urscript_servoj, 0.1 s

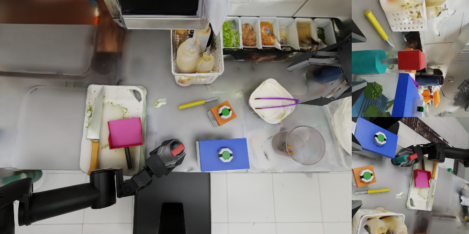R joints -87 -74 81 -97 -44 9 87, 416 -274 346, -17 69 -71, 97 24 0, 69. L joints -26 47 -99 -105 26 -25 31, 267 -20 61, 62 -77 -14, -78 -62 0, 57. Camera 293 -6 707, 14 -1 -99, 0 -100 1
servoj([-1.5163, -1.2966, 1.4214, -1.6894, -0.7713, 0.1607, 1.5204]) # right
rq_move(89) # right
servoj([-0.4580, 0.8235, -1.7243, -1.8285, 0.4512, -0.4402, 0.5423]) # left
rq_move(120) # left

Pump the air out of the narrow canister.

rq_move(88) # right
servoj([-0.4565, 0.8256, -1.7234, -1.8280, 0.4517, -0.4440, 0.5434]) # left
rq_move(116) # left
